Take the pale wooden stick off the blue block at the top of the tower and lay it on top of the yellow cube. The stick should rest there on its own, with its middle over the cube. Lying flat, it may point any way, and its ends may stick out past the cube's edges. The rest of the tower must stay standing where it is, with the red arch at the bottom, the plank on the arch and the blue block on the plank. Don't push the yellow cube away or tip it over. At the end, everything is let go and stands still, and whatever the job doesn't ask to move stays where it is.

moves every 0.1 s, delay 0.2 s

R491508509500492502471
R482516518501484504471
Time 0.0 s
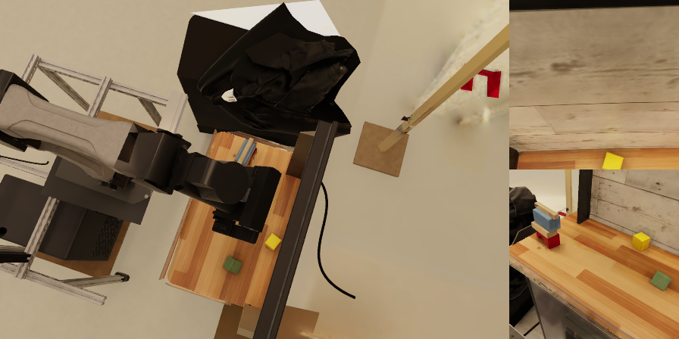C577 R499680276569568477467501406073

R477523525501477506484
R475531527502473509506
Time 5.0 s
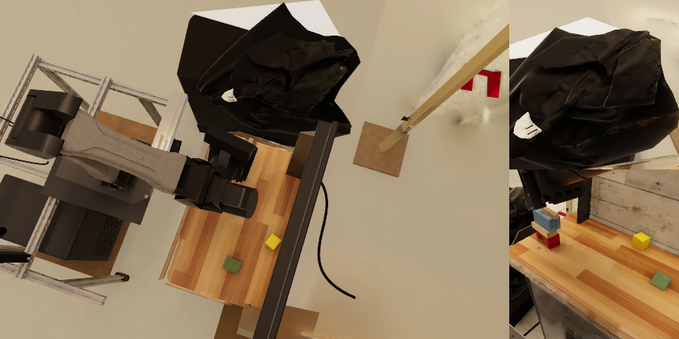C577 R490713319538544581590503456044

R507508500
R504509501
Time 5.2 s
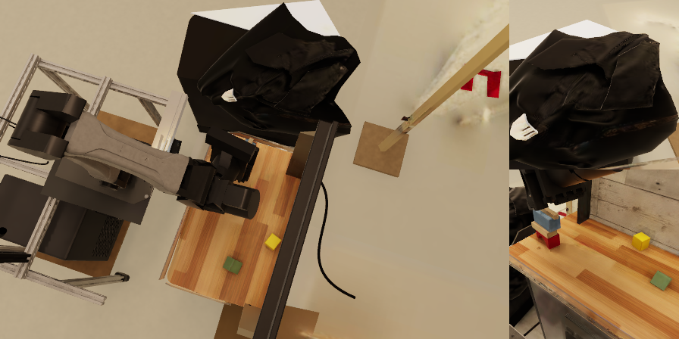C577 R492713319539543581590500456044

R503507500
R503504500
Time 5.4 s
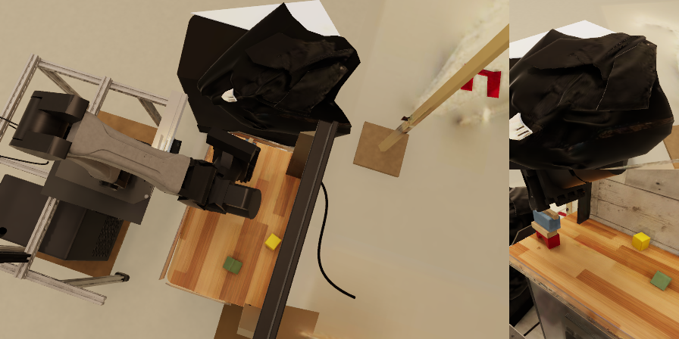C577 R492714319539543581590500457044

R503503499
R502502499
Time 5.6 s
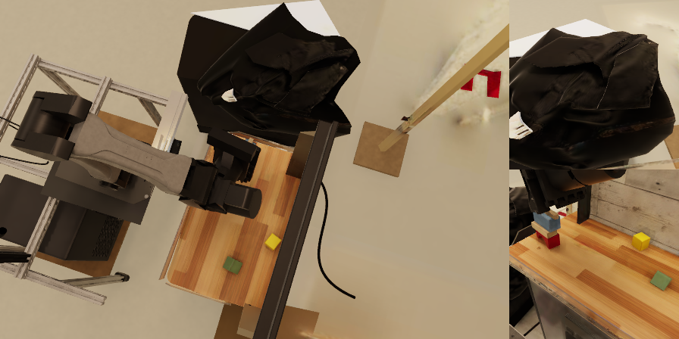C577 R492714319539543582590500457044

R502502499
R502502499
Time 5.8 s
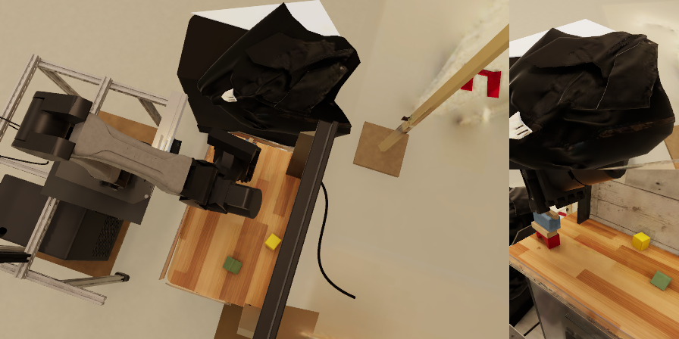C577 R492715319539543582590500457044

R502502499
hold
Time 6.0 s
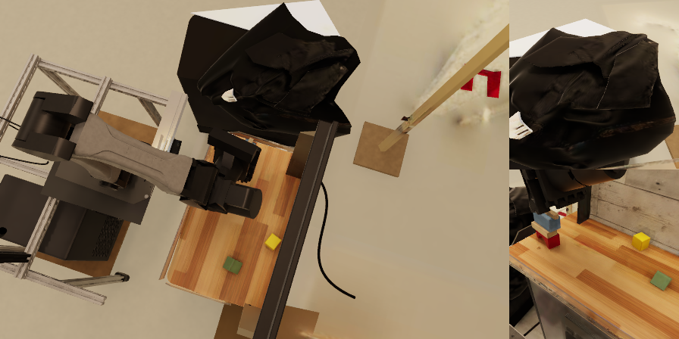C577 R492715319539543582590500457044

hold
hold
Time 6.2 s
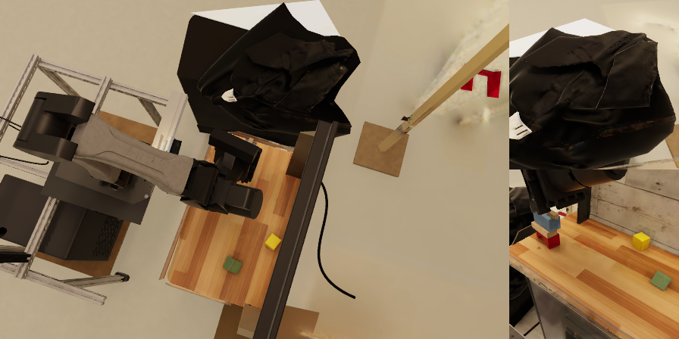C577 R493715319539543582590501456044

hold
R501500500500500500460
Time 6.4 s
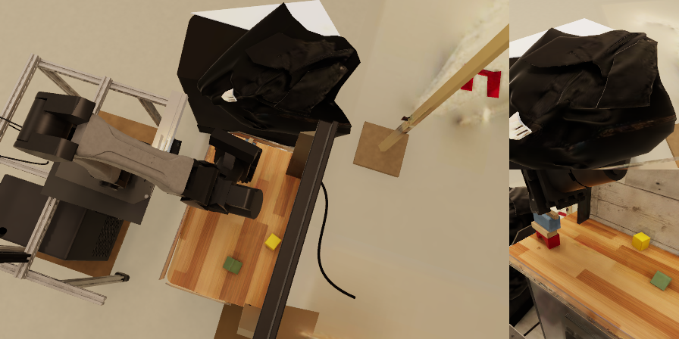C577 R493715319539543582590501456044

R501500499500500500460
R500499499500500500472
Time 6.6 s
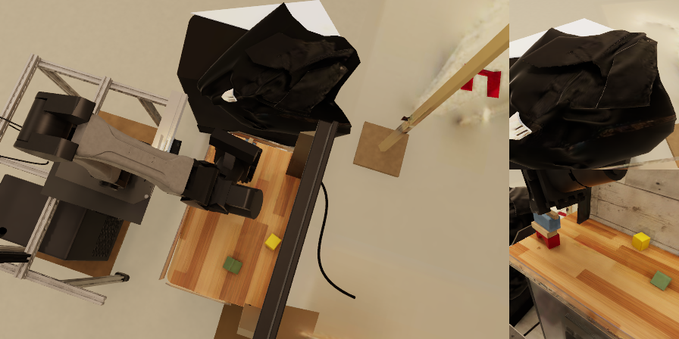C577 R493715319539543582590501456029

R500499500500500499493
R501499500500500499493
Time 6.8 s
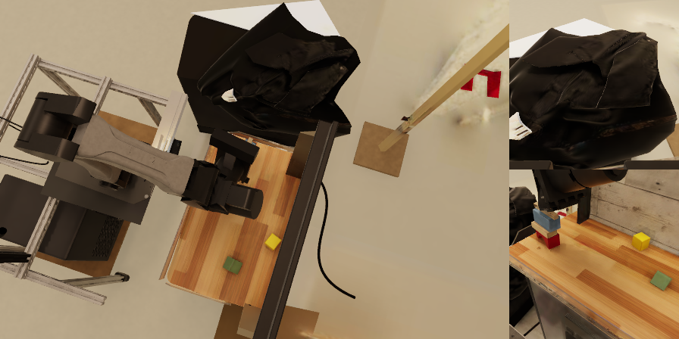C577 R493715319539543582590502456007

R500499499500500499493
hold
hold
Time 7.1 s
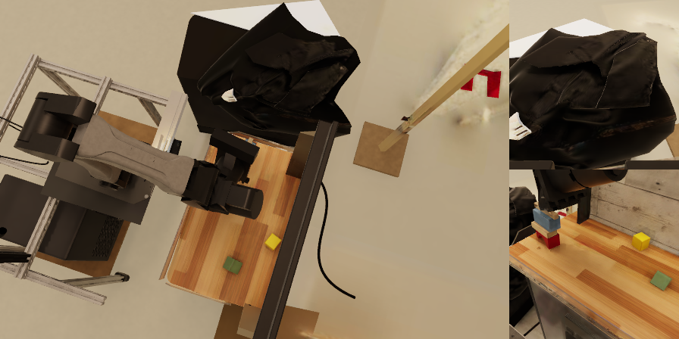C577 R493715319539543582590501456007

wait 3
R500494500499500498493
R501488500498500495493
R502480500497500492493
R502474499496500489493
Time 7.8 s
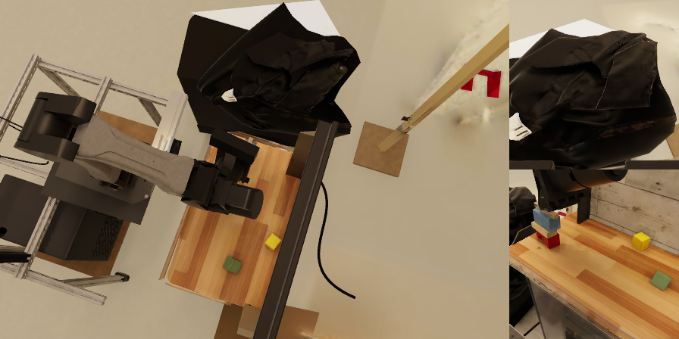C577 R493715319539542582590501456007

R505478485498504492493
R509485470499508496493
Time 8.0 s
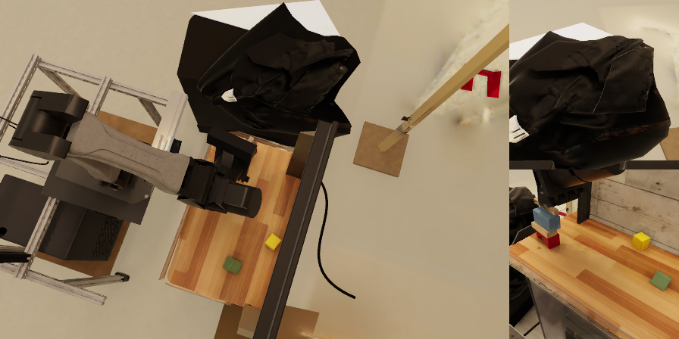C577 R493711319542541581590495456007

R511490472500507498493
R518490467499509496493
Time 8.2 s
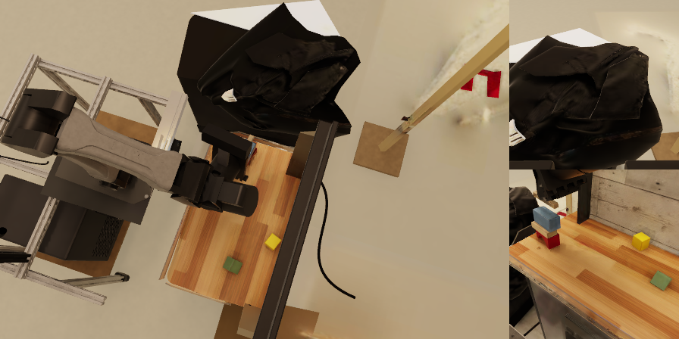C577 R492710316544541580588495453007

R518493464501512497493
R517495463501513499493
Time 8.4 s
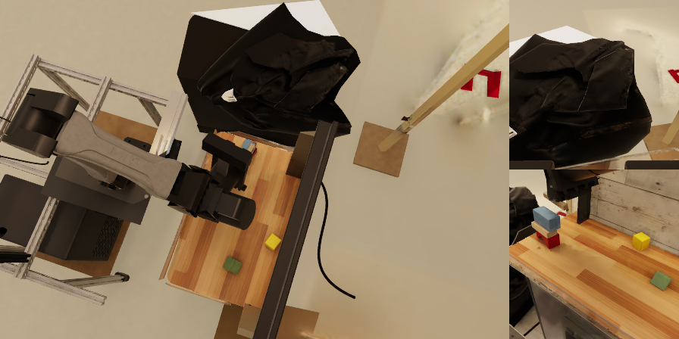C577 R494709312548540578586494450007

R517497461502515500493
R518499459503518500493
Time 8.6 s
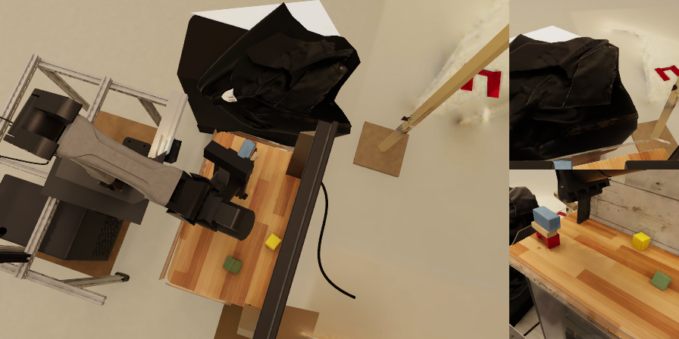C577 R496709306554540574582494443007

R514498466503515501493
R509504468506516505493
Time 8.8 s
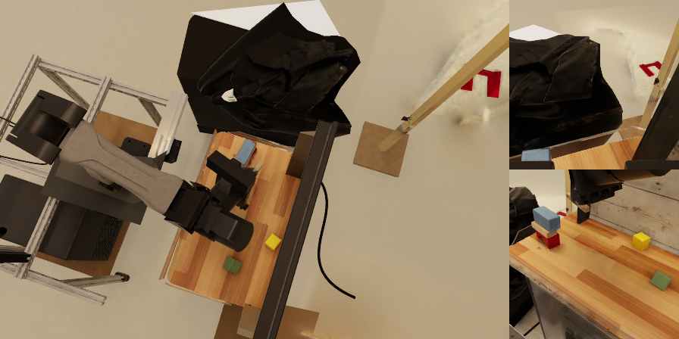C577 R500709299562538569577490437007

R509510466507518505493
R507510470506516505493
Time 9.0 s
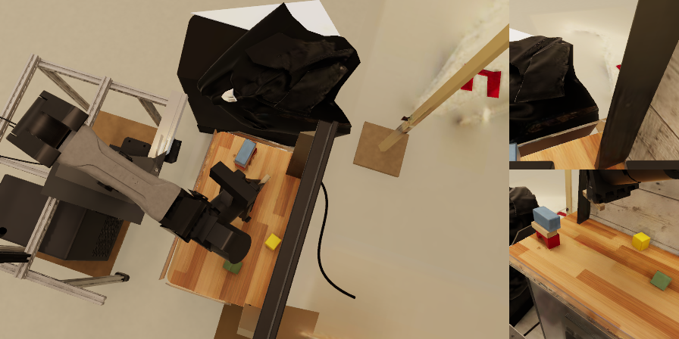C577 R501708295566537565572491431007

R503517472508516508493
R505521468508517507493
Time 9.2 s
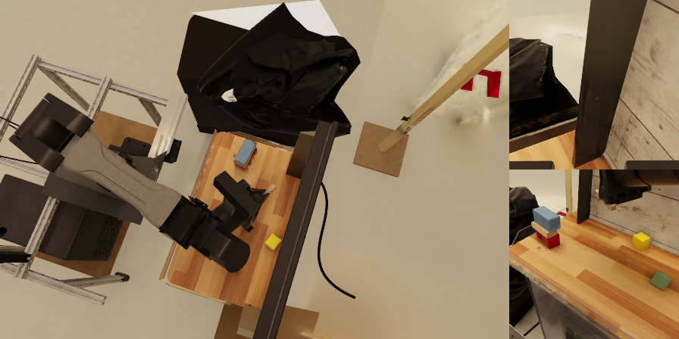C577 R504708288573535559566490425007

R505521467507517506493
R503525468507515507493
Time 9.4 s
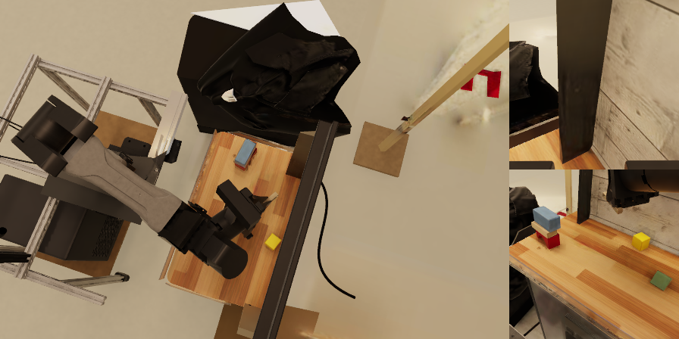C577 R506710284576533555561492421007

R503526472507513507493
R503526473506512506493
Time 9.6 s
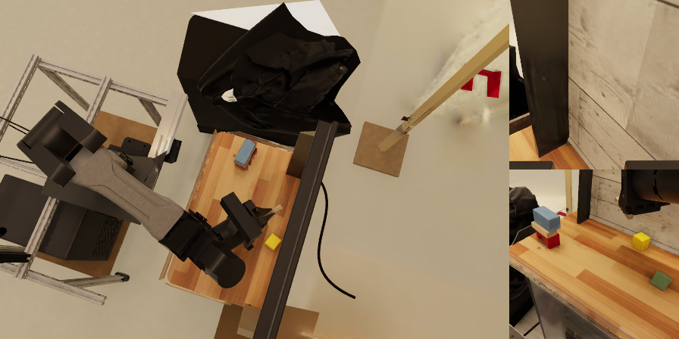C577 R507713279580533551555494417007

R502520478504510505493
R501519483503507505493
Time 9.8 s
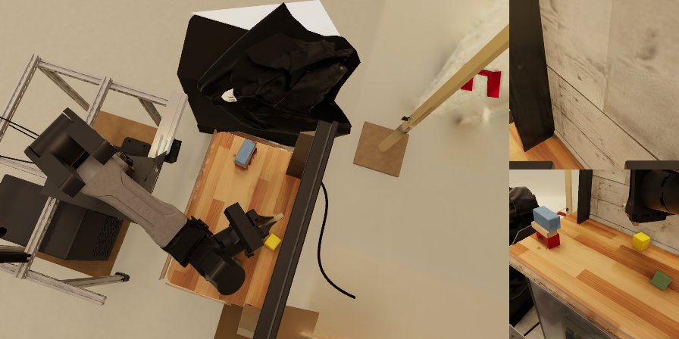C577 R508716275582533547551497414007

R500518486502505504493
R501517486501504503493
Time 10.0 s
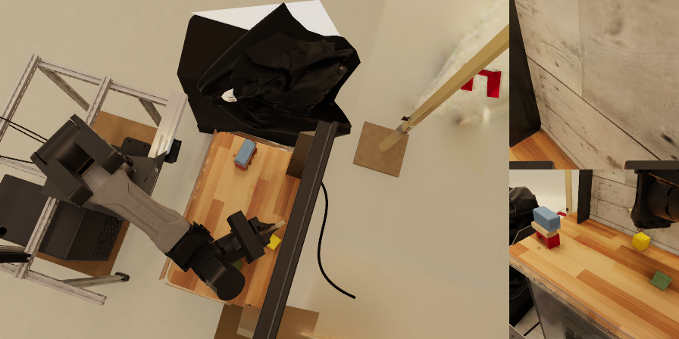C577 R508719273583533545548499413007

R502513486500503501493
R503510487
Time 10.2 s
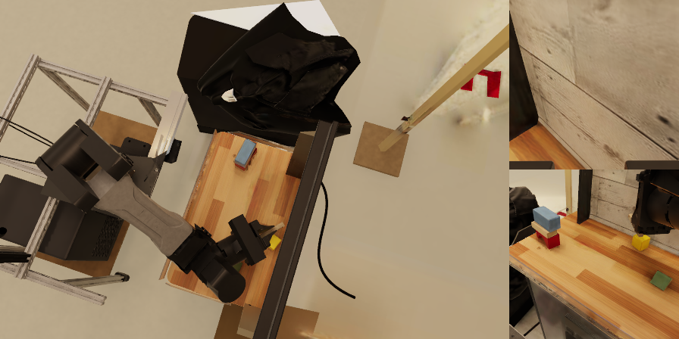C577 R508722272582534545548501412007

R503508488
R504507489
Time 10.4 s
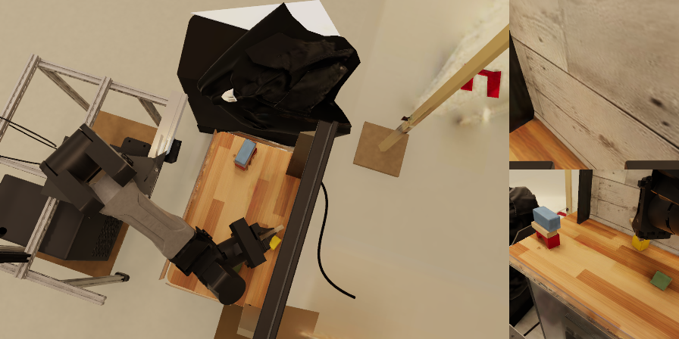C577 R508724271582535545547503412007

R504507489
R504506490
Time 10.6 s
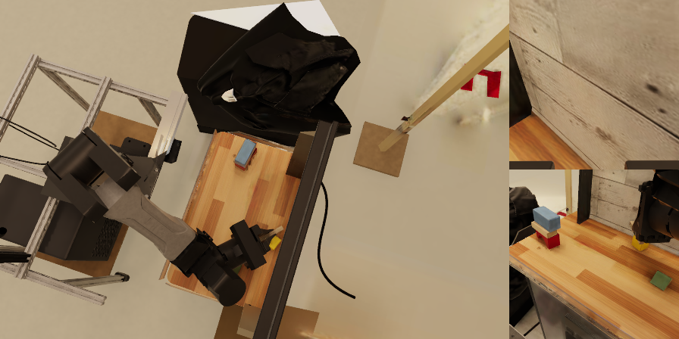C577 R508725270582535545547503412007

R503503490
R503500491
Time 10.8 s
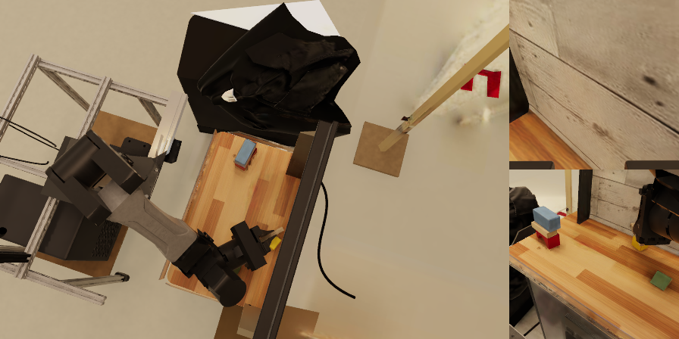C577 R508727270582535545547503412007

R503500491
R503500491
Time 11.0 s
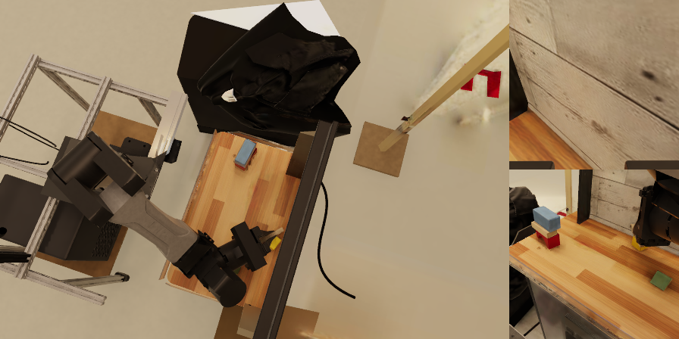C577 R508727270583535545547503412007

R503500492
R503500492
R503500493
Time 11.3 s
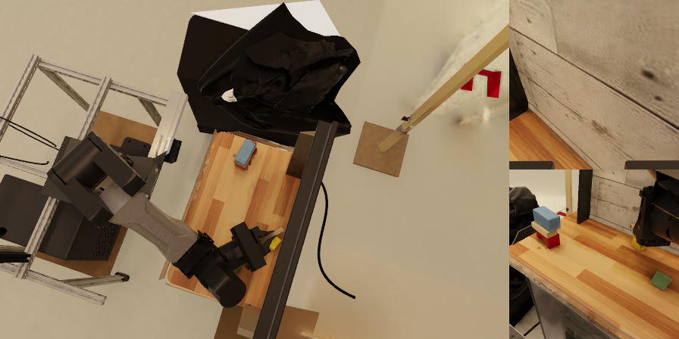C577 R508727270583534545547503412007

R502500495
R501501496
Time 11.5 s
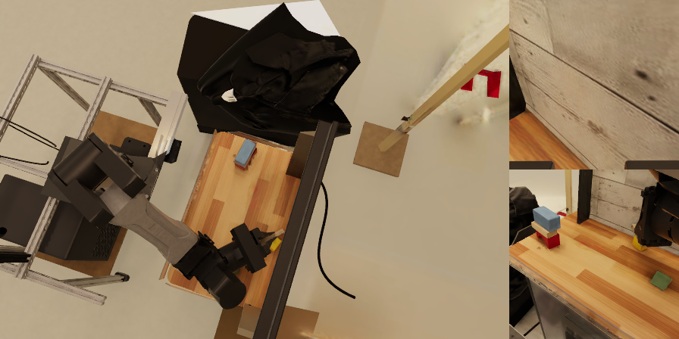C577 R509726269583534545547502412007

R501501498
R501501498
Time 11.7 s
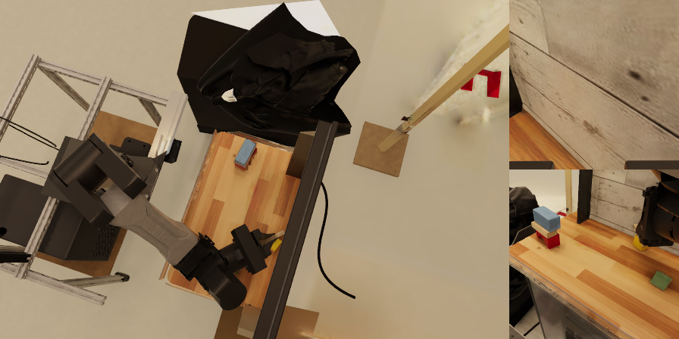C577 R509726268583534544546502411007

hold
hold
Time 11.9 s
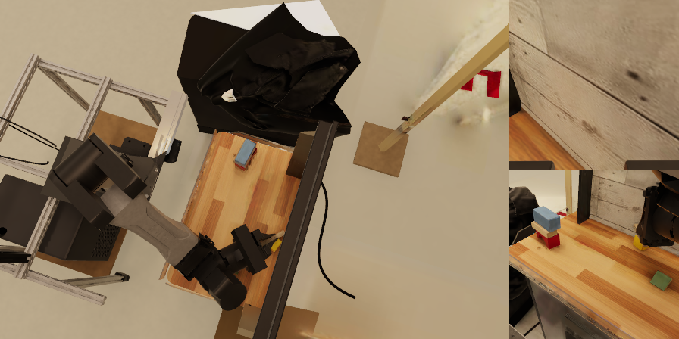C577 R509726268583534544546501411007

hold
hold
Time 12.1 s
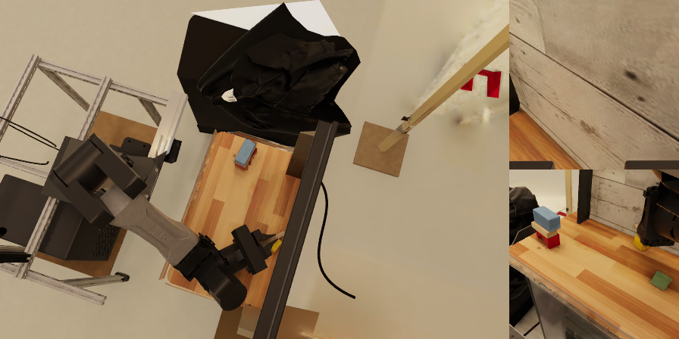C577 R509726268583534543546501411007

R500496500
R500492499499500499493
R499491497499501500493
R497490497501501501493
R497492496
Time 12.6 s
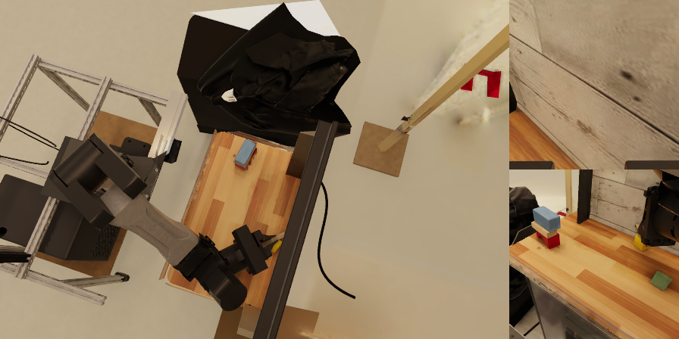C577 R509726267583535543545501411007

R498493496
R500495498
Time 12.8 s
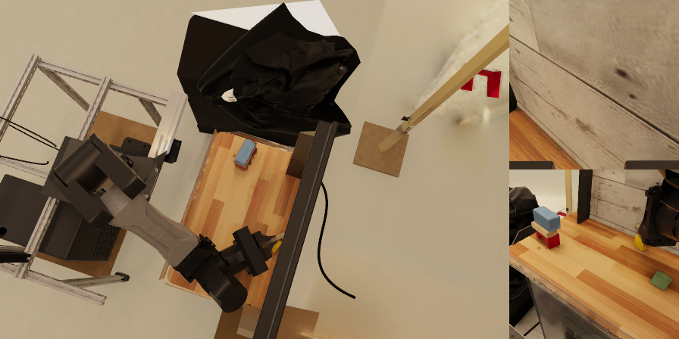C577 R509727266583536542544503410007

R500497501
R501498502
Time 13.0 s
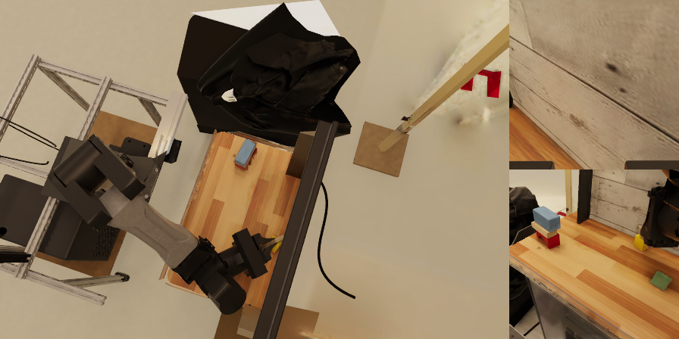C577 R509727266583536541544502410007

R501500502
R500500502
